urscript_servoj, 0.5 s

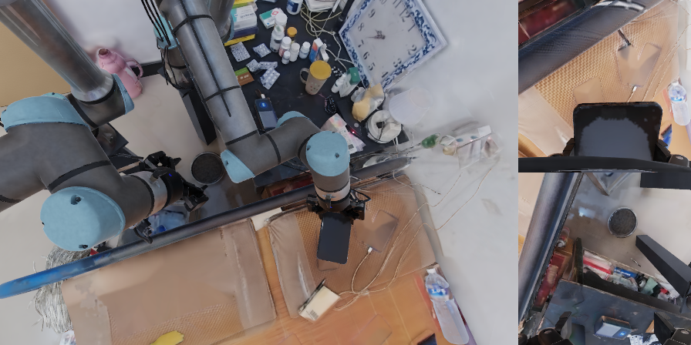R joints 77 -95 100 -82 -66 -103, 438 -77 475, -12 45 -89, -99 3 15, 87. L joints 69 -61 85 -143 -80 46, 794 119 386, 52 0 -86, 76 45 46, 79. Camera 623 -97 1041, -12 24 -96, 73 68 8
servoj([1.3388, -1.6527, 1.7526, -1.4275, -1.1546, -1.7912]) # right
rq_move(1) # right
servoj([1.2107, -1.0657, 1.4748, -2.4914, -1.3880, 0.7957]) # left
rq_move(25) # left

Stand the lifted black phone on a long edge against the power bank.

servoj([1.7001, -1.1139, 0.9853, -1.0795, -1.4462, -1.5729]) # right
rq_move(0) # right
servoj([1.1017, -1.4316, 2.2980, -3.3961, -1.2782, 1.1756]) # left
rq_move(142) # left
